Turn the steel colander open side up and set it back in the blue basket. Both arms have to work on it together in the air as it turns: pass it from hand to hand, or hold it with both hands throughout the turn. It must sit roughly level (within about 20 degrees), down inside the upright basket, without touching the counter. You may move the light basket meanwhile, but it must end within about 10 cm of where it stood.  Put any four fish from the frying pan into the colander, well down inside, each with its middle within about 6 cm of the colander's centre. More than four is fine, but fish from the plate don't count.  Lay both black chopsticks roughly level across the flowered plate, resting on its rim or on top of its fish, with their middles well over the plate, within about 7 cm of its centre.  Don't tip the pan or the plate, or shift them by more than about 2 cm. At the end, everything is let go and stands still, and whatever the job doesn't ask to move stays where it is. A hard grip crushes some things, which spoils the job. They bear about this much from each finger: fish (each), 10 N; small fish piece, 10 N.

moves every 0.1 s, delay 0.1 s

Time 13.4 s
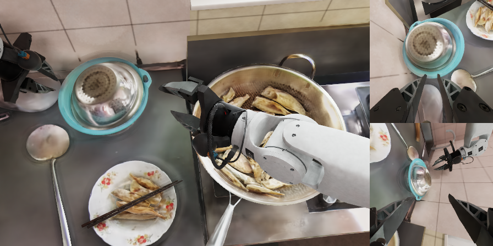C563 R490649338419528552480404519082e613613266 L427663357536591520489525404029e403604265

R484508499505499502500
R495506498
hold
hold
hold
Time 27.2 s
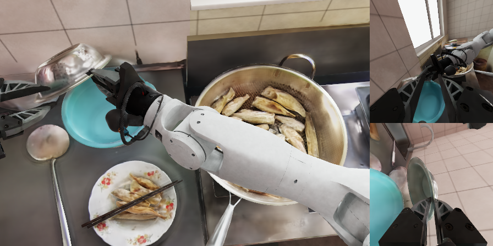C563 R454639350419507558510404525006e580634277 L447620325580530552549517414034e389580214

R537483483477503512494
R538484484477503512494
R538483485477504512494e524506473
R538484485477504512494e522506472
R538483485477504512494
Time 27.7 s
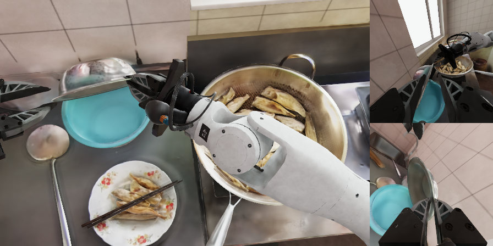C563 R475634343421518558531429564006e595636266 L447620324580530552549517414034e389580214

R539484486478504512494
R538483486478504512494
R539485486477504511494
R533485489482504510494
R526487492486503508494e507502482
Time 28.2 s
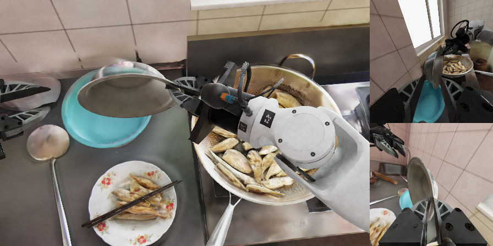C563 R494628336420528553546471584006e605636254 L447620324580530552549517415034e389580214

R514492495493501504494e501503490
R504494499
R499497499
R499496500
R499496500
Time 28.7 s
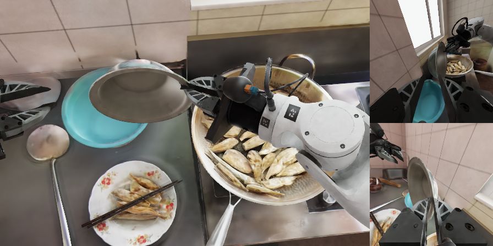C563 R500627334420530552549482585006e607636250 L447620324580530552549517415034e389580214

R499497500
R499497500
R499498500
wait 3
L511504503499498500500
L522508506499496500500
L528510505500497500500
L528510506500497500500
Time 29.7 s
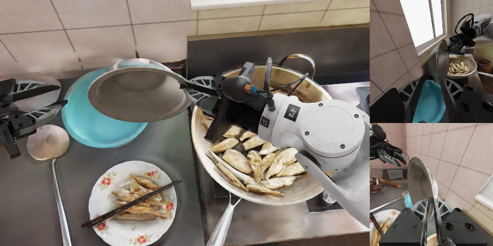C563 R499626334420529552549481585006e607636250 L452622327577530556553516417034e389581215

L523508507
L519505506
L515504508
L515504508
L509502505
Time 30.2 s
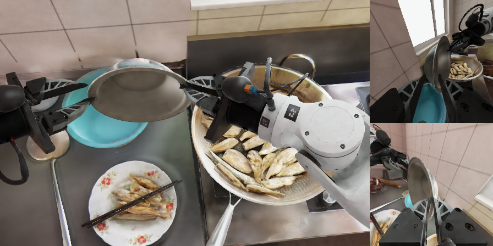C563 R499626334420529552549481585006e607636250 L461626331576531557555516418034e388584220

L503499502
hold
hold
L504501501500499500488
L508502502500499500488
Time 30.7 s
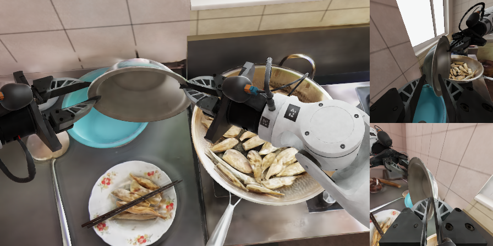C563 R499626334420529552549481585006e607636250 L463626332576531557555516418031e388586221

L508502499500501500494
L503501499
hold
hold
hold
L501500500500500500478
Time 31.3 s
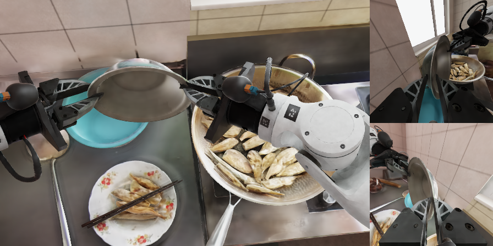C563 R499626334420529552549481585006e607636250 L465627332576531557555516418023e388587222

L501500500500500500478
L501500500500500500487
L501500500500500500488
L500500500500500500488
hold
R500500500500500500534
R500500500500500500534
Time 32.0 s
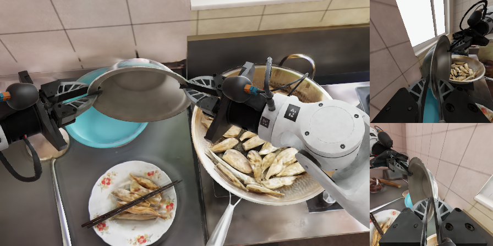C563 R499626334420529552549481585011e607636250 L465627332576531558555516418013e388587222

R501500500500500500524 L501499500500500500489
R501500500500501500506 L500499500500500500491
L500499500500500500491
L500499500500500500491
hold
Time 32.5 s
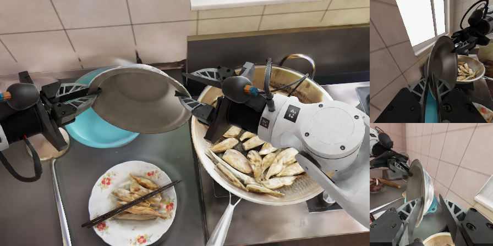C563 R499625334420529552549481585039e608636249 L465627332576531557555516418010e388587222

R513496491
R527491482
R545496479498500496500 L494506502493495496492
R555502478495500493500 L488512504486489492492
R557517486490500488500 L485517504481485490493
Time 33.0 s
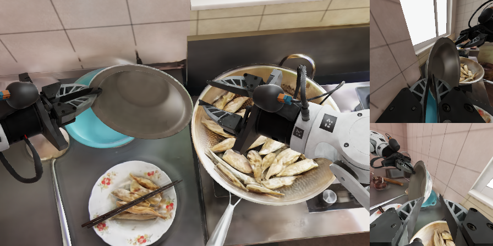C563 R513623327420532551548482586040e617628240 L464628332575531559560507420008e388586222

R556530495487500484500e520462483 L485519502478484489493
R557535501486501483500e514465493 L485519502478484489493
R556536503486501483500 L485518503478484489493
R556537503485500482500 L485518502478484488493
R556536503485500482500 L485518502479484488493
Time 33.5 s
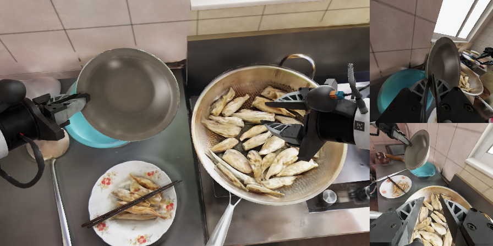C563 R541639325434564539543490590040e627609233 L456637334564541565577464447008e388585220

R554534503486501483500 L484519503478484489493
R552532504486501484500 L484519503478484489493
R538524503489500489500 L486517504479484489493
R526516503493500493500 L486517503479485489493
R513508501496500496500 L486516503479484488493
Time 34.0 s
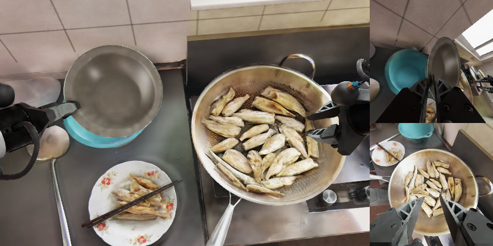C563 R566655327455587521541499591040e627605240 L448647335555554564575434492008e388586221

R503502501 L485516504479484488493
L486516504479485489493
L486516504479484489493
L490513503483487490493
L491510503487490493493
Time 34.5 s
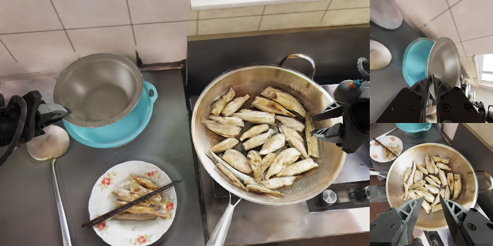C563 R568656327457588520541500591040e626606241 L440656336551566555554426540008e388589225

L495505503493494496493
Re501495499 L499500503
Re501495499
hold
hold
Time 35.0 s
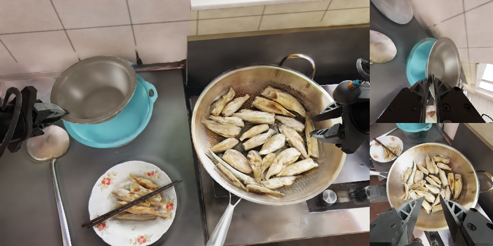C563 R568657327457588519541500591040e627605241 L439658336551568553546427550008e388591227

hold
hold
hold
hold
hold
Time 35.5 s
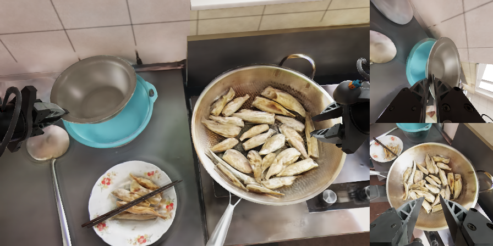C563 R568657327457588519541500591040e627605241 L438658336551568553546427550008e388591227

L504514501501502512493
L508528503502503523493
L514532501501504515493
L511534499500502505493
L502531498
